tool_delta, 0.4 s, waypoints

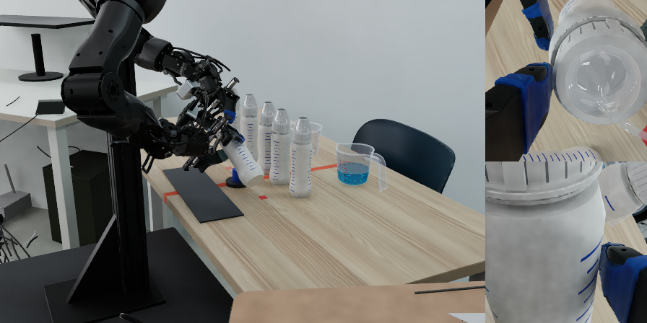R -22 371 1114, 70 29 66, 58 -77 -28, 47. L -45 338 1160, 28 44 -85, -63 75 18, 39. Camera 508, 0 34 94, 100 0 0

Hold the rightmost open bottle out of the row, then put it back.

R498499500501500500481 L500501501495500514482
